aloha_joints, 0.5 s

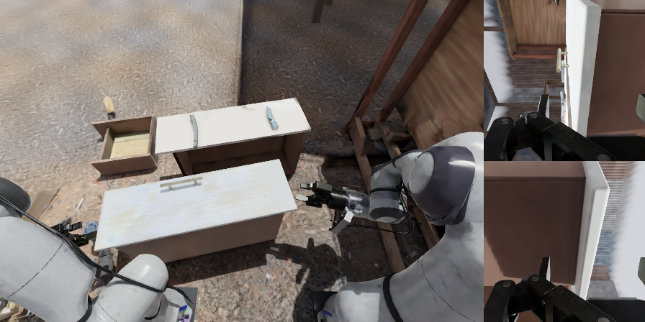R joints -13 16 -8 -153 84 86 -79, 381 -162 371, 23 97 0, 0 0 100, 88. L joints 56 36 24 -116 -45 59 78, 229 567 368, 42 -91 0, -1 -1 -100, 88. Camera 3 7 1111, 57 5 -82, 3 -100 -4
[0.986, 0.634, 0.414, -2.022, -0.787, 1.025, 1.369, 0.99, -0.225, 0.273, -0.139, -2.664, 1.464, 1.497, -1.386, 1.00]

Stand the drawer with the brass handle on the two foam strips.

[0.904, 0.537, 0.407, -2.194, -0.835, 1.115, 1.374, 0.55, -0.140, 0.257, -0.045, -2.677, 1.640, 1.570, -1.378, 0.55]
